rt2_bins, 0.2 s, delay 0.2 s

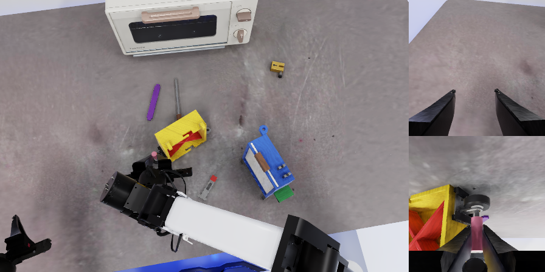R 373 101 56, 75 -2 -66, 3 100 0, 12. L 237 363 192, 85 22 -48, 25 -97 0, 40. Camera 153 10 764, 34 -4 -94, -14 -99 0

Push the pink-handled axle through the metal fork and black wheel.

0 128 128 128 128 127 128 255 128 128 128 128 128 128 139
